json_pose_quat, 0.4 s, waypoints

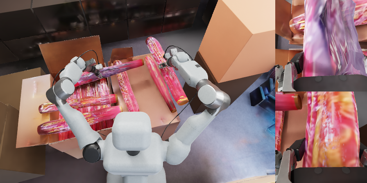R 659 -217 1014, 50 17 -85, 32 -95 0, 77. L 671 280 899, 36 -39 -85, -91 -33 -24, 76. Camera -170 -32 2023, 51 1 -86, 1 -100 -1
{"right": {"position": [0.659, -0.217, 1.014], "rotation": [0.045, -0.949, -0.157, -0.270], "gripper": 0.077}, "left": {"position": [0.671, 0.280, 0.899], "rotation": [0.047, 0.769, -0.578, 0.271], "gripper": 0.076}}

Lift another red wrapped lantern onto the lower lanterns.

{"right": {"position": [0.660, -0.219, 1.014], "rotation": [0.044, -0.949, -0.156, -0.270], "gripper": 0.036}, "left": {"position": [0.686, 0.217, 0.898], "rotation": [0.052, 0.765, -0.579, 0.277], "gripper": 0.035}}
